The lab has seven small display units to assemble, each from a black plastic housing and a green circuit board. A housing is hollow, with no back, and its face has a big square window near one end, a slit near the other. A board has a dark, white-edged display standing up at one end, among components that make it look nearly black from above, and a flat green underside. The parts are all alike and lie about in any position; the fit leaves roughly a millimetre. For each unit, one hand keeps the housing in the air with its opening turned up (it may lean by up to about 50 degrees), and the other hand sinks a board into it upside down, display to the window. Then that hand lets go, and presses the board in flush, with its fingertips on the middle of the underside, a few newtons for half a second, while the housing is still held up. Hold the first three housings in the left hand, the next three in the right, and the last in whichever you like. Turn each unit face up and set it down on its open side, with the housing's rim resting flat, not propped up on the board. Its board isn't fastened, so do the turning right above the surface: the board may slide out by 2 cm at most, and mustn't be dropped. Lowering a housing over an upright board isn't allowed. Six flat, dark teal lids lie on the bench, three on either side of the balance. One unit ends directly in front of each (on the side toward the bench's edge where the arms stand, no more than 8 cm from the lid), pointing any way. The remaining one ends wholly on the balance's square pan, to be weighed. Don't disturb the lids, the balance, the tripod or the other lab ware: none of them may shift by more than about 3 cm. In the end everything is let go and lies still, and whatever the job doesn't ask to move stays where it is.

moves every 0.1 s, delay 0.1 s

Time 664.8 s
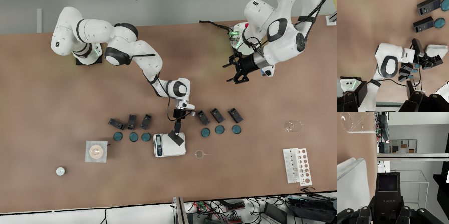C583 R516852246486503401501400497041e447772362 L573780326440579487521501402069e666725442

R511508494503497494490
R510508494503498494490
R507508493505499494490
R504508493506500493490
R502507493505500494490
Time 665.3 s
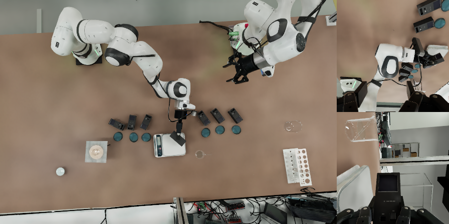C583 R518854246490506401496400494041e447773361 L573780326440579487521501402069e666725442

R500505494505501495490
R500503496504501497490
R500501497503501497490
R500500498503501498490
R500500498503501498490
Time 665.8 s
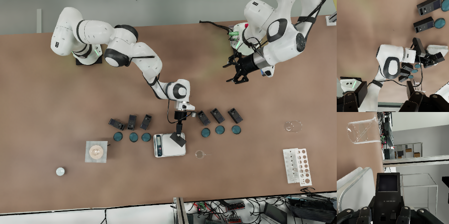C583 R519855244491509401493401491041e447773360 L573780326440579487521501402069e666725442

R500500498502501498490
R500500498
hold
hold
R500502501
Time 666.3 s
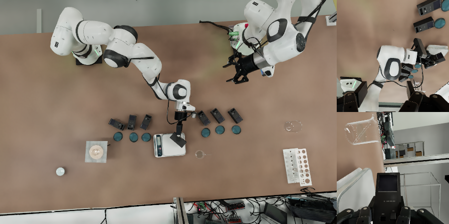C583 R519855244490511401491401490041e446772359 L573780326440579487521501402069e666725442

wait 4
R499502500501501500490
R499503499503501499490
R498507498506500496490
R499509497509500493490
R498509497512500491490
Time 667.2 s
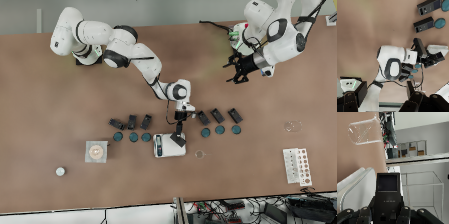C583 R519857244490515402489402486041e446772358 L573780326440579487521501402069e666725442

R496509497513501489490
R495507498514501488490
R494508499514501488490
R492507501514500488490
R491507502514500488490
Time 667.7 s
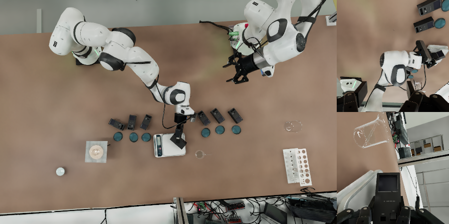C583 R519861242493531405477407471041e443768354 L573780326440579487521501402069e666725442

R491506502515501488490
R490505503515501488490
R490504503516501487490
R490504503516501487490
R489505503516501487490
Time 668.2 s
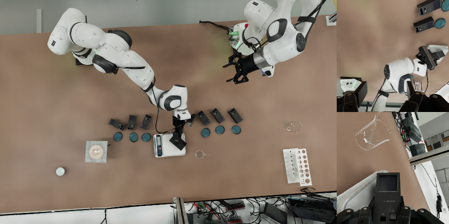C583 R519863240499547412464418456041e438762349 L573780326440579487521501402069e666725442

R489506503517501487490
R489506503517501488490
R489507504517501488490
R489508504517500489490
R489508504517500489490
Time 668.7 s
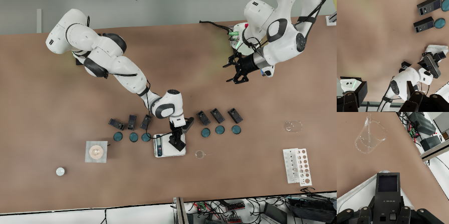C583 R518863239509563423451435442041e431757342 L573780326440579487521501402069e666725442

R489508505517500489490
R489509505517500489490
R490509505516500490490
R490509505516499490490
R490510506516499490490
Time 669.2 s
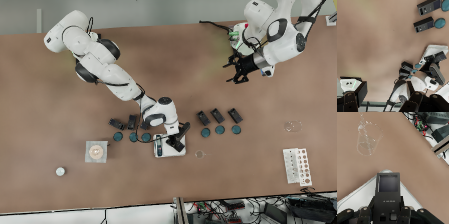C583 R517863237520574436441457431041e423755335 L573780326440579487521501402069e666725442

R490510506516499490490
R491510506516499490490
R493510506515499491490
R495511506513499492490
R497512507512498492490
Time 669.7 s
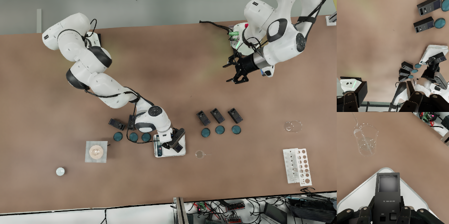C583 R514863236531581450437479426041e414755327 L573780326440579487521501402069e666725442

R499513507511498493490
R500513507510498493490
R500514507509498494490
R500514507508498494490
R501513508507499496490
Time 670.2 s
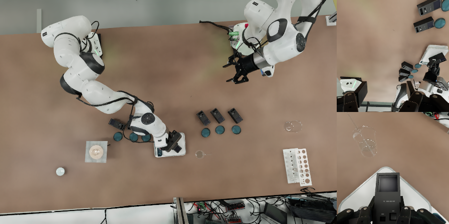C583 R513864236539583460435494424041e406757321 L573780326440579487521501402069e666725442

R501513508505499497490
R501513508504499499490
R502512509503498500490
R502512509
R501512508
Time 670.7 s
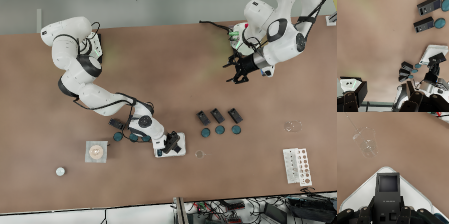C583 R513864236542583463435499424041e403759319 L573780326440579487521501402069e666725442

R501511507
R500508505
R500507505
R500507505
R500507505
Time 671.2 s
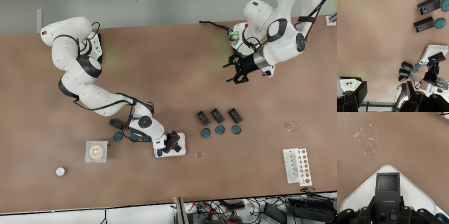C583 R513865236543583464436500423041e403759318 L573780326440579487521501402069e666725442

R500506504
R500505503
R500503502500500500516
R500501501500500500516
R500500500500500500516
R500498499500500500510
R500495496
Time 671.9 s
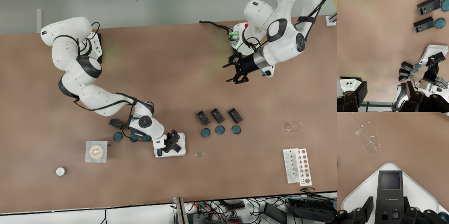C583 R514867238543584465437500423056e403760318 L573780326440579487521501402069e666725442

R499493494
R498493494
R498493494
R496491495
R495488497
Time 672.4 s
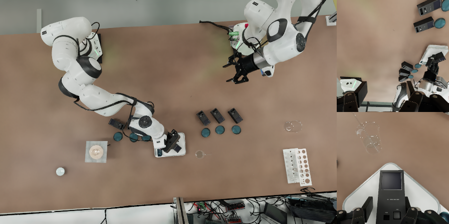C583 R514866238543584466437501422057e403760318 L573780326440579487521501402069e666725442

R492481501
R489474505
R485463509
R481455513
R476445517
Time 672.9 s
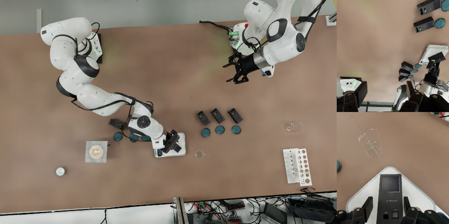C583 R513861238545583465437502423057e400756319 L573780326440579487521501402069e666725442

R472440520499501503500
R464440528499501504500
R458442534499501505500
R451445542500501505500
R446448546500501505500
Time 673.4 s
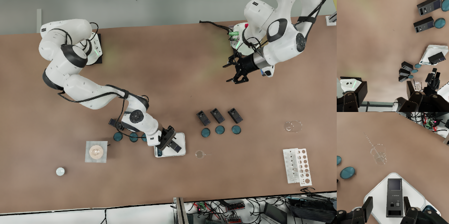C583 R508840243547581465437503422057e392741325 L573780326440579487521501402069e666725442

R446456544499501505500
R448463541499502506500
R458476531499502506500
R468486522499502505500
R477495513498502505500
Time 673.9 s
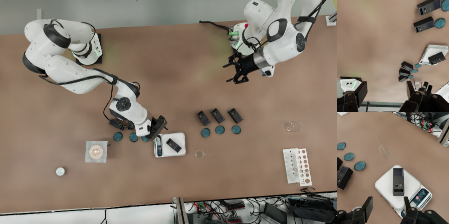C583 R497824255546582466437503422057e381726338 L573780326440579487521501402069e666725442

R484499507499502504500
R488499504499501503500
R490498501499502503500
R490497500499502502500
R491497500499502502500
